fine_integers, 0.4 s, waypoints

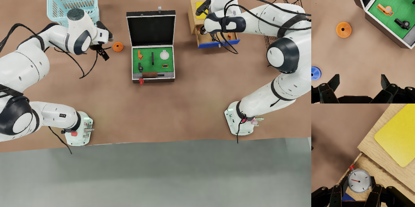R 526 -336 140, 9 7 -99, 66 -75 1, 52. L 362 309 216, 0 0 -100, -79 -61 0, 89. Camera -156 16 1217, 20 0 -98, -6 -100 -1
52643,-33553,13973,-28984,-11029,-1732,5181,36207,30931,21633,28143,-13863,31,8940

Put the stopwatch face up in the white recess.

40372,-24379,16763,-31134,-3283,-1620,1155,36227,30939,21634,28145,-13855,25,8940
